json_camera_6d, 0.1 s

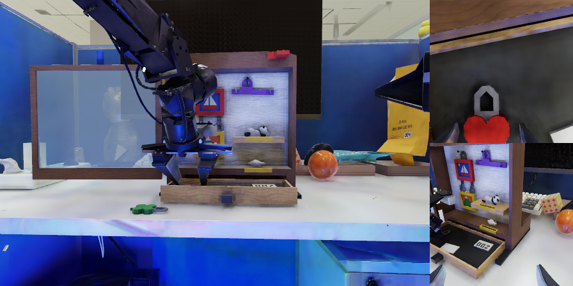R 243 -64 362, -47 -2 88, 88 -2 47, 67. L -44 77 526, 12 88 46, 97 1 -26, 44. Camera 124, 0 -100 -3
{"right": {"position": [0.243, -0.064, 0.362], "rotation": [-0.006, -1.000, -0.028, 0.884, -0.018, 0.467], "gripper": 0.067}, "left": {"position": [-0.044, 0.077, 0.526], "rotation": [0.228, -0.473, 0.851, 0.967, 0.006, -0.255], "gripper": 0.044}}

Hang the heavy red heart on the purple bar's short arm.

{"right": {"position": [0.243, -0.064, 0.362], "rotation": [-0.005, -1.000, -0.028, 0.884, -0.018, 0.467], "gripper": 0.067}, "left": {"position": [-0.044, 0.077, 0.526], "rotation": [0.225, -0.474, 0.851, 0.967, 0.005, -0.254], "gripper": 0.044}}
